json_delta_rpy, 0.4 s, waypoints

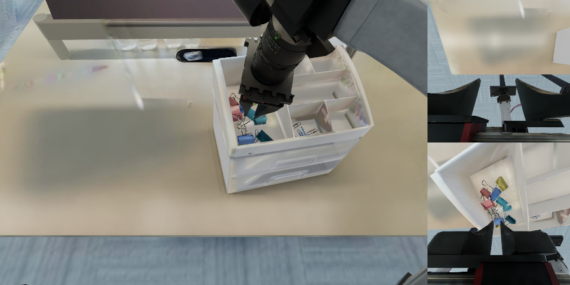R 328 -77 215, 37 6 -93, -17 -98 -13, 16. L 269 352 312, 47 -1 -88, -1 -100 1, 87. Camera 53 -4 550, 52 -1 -85, -1 -100 0

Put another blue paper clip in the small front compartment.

{"right": {"position": {"x": 0.4, "y": -1.8, "z": -15.8}, "rotation": {"roll": -1.2, "pitch": 1.6, "yaw": -1.0}, "grip": 0.18}, "left": {"position": {"x": 0.1, "y": 0.0, "z": 0.2}, "rotation": {"roll": 0.0, "pitch": -0.1, "yaw": 0.0}}}
